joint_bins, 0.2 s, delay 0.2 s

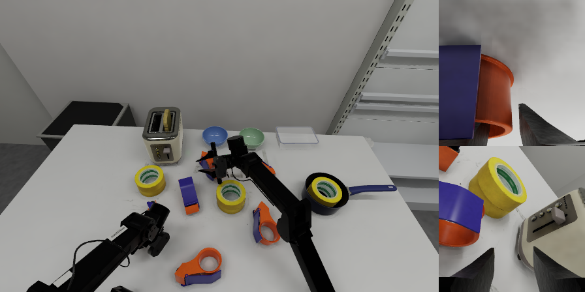R joints 31 150 142 -28 -52 -77, 481 131 118, 6 94 -34, 66 22 72, 36. L joints -18 68 40 -53 -37 103, 214 346 35, 25 53 -81, -90 44 1, 26. Camera -65 38 802, 70 2 -72, 4 -100 2

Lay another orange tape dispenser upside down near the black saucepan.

132 132 122 137 131 129 102 128 128 128 128 128 128 76
